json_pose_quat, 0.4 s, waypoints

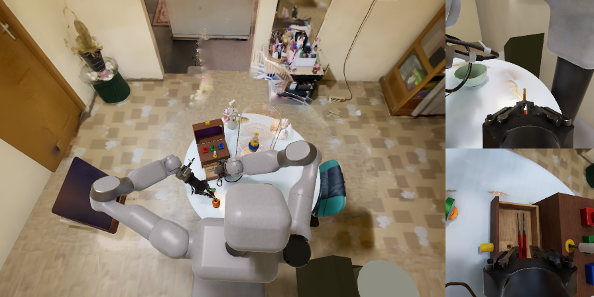R 480 93 34, 35 32 -88, 85 28 44, 20. L 263 94 117, -44 -77 -46, -87 49 1, 4. Camera -93 43 1331, 48 2 -88, 5 -100 0
{"right": {"position": [0.480, 0.093, 0.034], "rotation": [0.057, 0.549, 0.800, 0.237], "gripper": 0.020}, "left": {"position": [0.263, 0.094, 0.117], "rotation": [0.448, 0.434, -0.737, 0.259], "gripper": 0.004}}

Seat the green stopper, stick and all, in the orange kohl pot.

{"right": {"position": [0.438, 0.074, 0.084], "rotation": [0.056, 0.546, 0.803, 0.234], "gripper": 0.021}, "left": {"position": [0.263, 0.095, 0.117], "rotation": [0.448, 0.435, -0.737, 0.260], "gripper": 0.000}}
